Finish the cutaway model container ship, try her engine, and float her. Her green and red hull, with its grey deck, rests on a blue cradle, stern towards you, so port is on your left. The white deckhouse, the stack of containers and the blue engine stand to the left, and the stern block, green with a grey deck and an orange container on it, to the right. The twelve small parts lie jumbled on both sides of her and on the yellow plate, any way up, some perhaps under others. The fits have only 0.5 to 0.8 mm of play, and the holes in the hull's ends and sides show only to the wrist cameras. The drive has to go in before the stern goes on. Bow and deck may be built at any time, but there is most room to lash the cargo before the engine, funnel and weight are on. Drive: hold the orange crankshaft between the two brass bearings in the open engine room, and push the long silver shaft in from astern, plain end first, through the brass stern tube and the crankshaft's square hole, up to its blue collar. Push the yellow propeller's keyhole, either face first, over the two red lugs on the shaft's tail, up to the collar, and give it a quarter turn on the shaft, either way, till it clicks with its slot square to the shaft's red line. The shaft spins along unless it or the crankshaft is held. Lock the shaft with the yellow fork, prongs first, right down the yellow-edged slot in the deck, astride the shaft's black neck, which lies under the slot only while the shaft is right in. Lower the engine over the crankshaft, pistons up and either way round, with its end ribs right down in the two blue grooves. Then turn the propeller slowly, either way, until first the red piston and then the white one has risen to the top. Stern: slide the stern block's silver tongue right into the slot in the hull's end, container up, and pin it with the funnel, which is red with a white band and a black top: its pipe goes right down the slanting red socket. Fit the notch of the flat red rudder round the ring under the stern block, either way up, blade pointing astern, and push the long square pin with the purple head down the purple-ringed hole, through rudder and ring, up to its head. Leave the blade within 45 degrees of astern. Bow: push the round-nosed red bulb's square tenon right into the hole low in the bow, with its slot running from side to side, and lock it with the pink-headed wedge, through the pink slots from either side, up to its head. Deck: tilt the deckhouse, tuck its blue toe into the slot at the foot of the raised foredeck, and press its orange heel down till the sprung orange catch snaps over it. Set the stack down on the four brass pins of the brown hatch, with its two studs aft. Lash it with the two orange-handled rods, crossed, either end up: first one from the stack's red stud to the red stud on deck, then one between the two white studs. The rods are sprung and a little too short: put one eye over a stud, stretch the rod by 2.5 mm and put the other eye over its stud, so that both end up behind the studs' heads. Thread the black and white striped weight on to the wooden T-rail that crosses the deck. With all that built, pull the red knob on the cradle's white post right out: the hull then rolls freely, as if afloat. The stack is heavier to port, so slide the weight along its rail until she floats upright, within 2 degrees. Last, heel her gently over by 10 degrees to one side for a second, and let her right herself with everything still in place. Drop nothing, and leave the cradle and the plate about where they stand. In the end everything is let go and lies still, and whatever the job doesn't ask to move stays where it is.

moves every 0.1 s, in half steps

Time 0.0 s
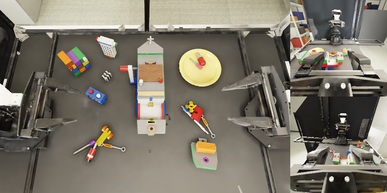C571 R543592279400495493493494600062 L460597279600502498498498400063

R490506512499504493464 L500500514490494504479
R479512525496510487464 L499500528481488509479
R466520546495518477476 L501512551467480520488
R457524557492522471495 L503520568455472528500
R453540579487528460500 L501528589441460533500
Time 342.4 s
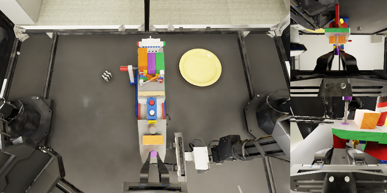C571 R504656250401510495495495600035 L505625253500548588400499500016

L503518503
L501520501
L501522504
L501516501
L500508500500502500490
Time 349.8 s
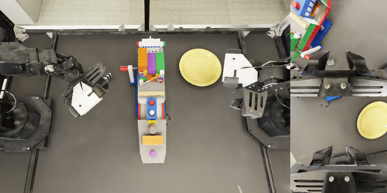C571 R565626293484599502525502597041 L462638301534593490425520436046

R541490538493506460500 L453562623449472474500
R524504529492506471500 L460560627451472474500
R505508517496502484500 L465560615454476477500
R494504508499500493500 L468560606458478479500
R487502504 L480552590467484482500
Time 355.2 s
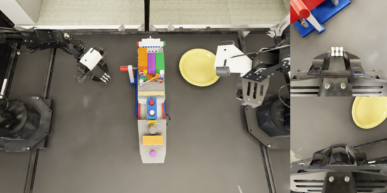C571 R570626298500600499529501596041 L459663323547583471440507421030

L499500441564530545490
L506498462573536546490
L511494482574538544490
L511494500556530530490
L514496517558532533490
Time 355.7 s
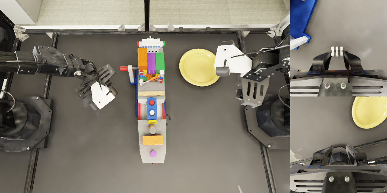C571 R570626298500600499529501596041 L459663315513599508420515441030

L506500527565532543490
L507504540572536551490
L510500548572538548490
L509500563562532540490
L506502568555526536490
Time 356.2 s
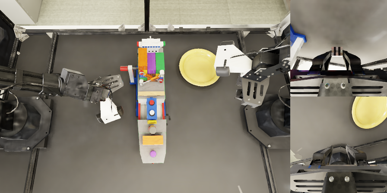C571 R570626298500600499529501596041 L458663323488584553406507468030

L504510562543520528490
L502518552532516522490
L509516533519512512490
L511514520511506506490
L511512512507504502490
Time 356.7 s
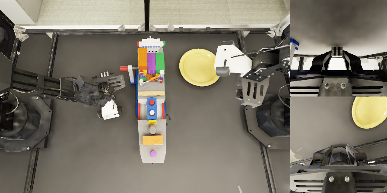C571 R570626298500600499529501596041 L457666331483572568403499477030

L510512507
L510508505
L508506503
L510504505
L508502503
L508502503
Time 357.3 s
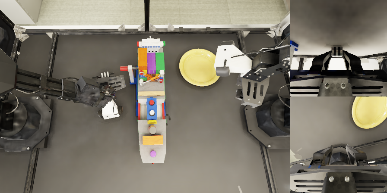C571 R570626298500600499529501596041 L457667331483571569403499477030

L508502503
L508502503
L507500502
L506500500
hold
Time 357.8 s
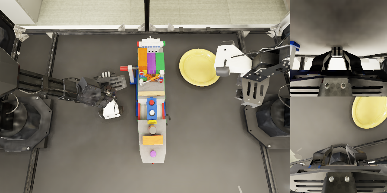C571 R570626298500600499529501596041 L458667332484570569403500478030

hold
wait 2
L501498501500500500514
L503498500500500500512
L501500499500500500509
hold
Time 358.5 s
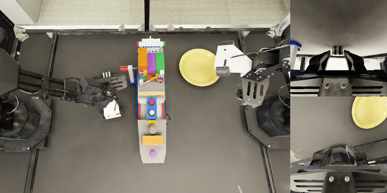C571 R570626298500600499529501596041 L458667332484570569403500478040

L502490490
L505478479499502499500
L501464472499498499500
L494454467499492499500
L473442465499474499506
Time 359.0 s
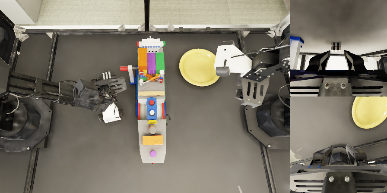C571 R570626298500600499529501596041 L457662327481571568403500474042

L459430462499460496506
L432412460499432496500
L412398459499410496500
L414400463499394496500
L419408469497386494500
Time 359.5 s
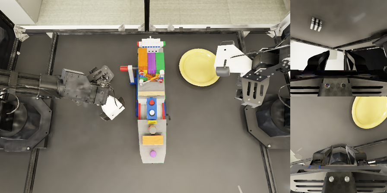C571 R570626298500600499529501596041 L442643318448571547434502424046

L437432479499382496500
L451448488497380497500
L472464499497382497500
L483476508496382496500
L497486514496382496500
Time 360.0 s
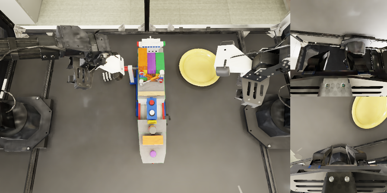C571 R570626298500600499529501596041 L434634316433574489520504402046

L504492519497382494500
L516506529497384494500
L530516538497384491500
L548536551497384491500
L563550564497384491500
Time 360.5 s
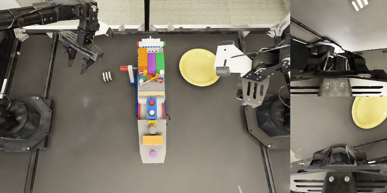C571 R570626298500600499529501596041 L440638323469576442590503456046

L571562570499396493500
L575568572499408493500
L569564559499428493500
L561556550502444493500
L544546530500462494500
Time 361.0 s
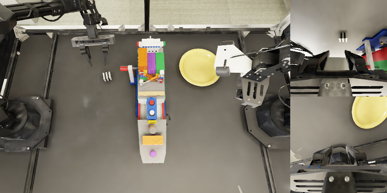C571 R570626298500600499529501596041 L454653335508576436599500513046

L532538517502474496500
L515520510500486497500
L505508506499492499500
hold
hold
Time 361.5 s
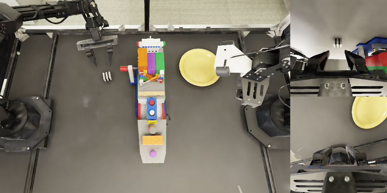C571 R570626298500600499529501596041 L457657336513576437598499520046

L498496504
L498496504
L498498504
hold
hold
hold
